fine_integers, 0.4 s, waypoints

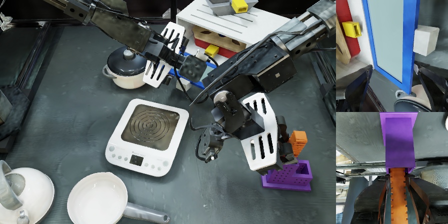R -154 -213 101, -6 -67 -74, 100 -8 -1, 22. L 142 -5 66, 53 -35 -77, -63 44 -64, 62. Camera -425 2 559, 63 2 -77, 1 -100 -2
-15383,-21335,10100,18777,17303,-7311,2223,14170,-528,6550,-12466,23763,-8453,6181

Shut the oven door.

-15191,-21232,10099,18791,17256,-7239,3762,16074,-2173,13035,-11943,22913,-10015,6225
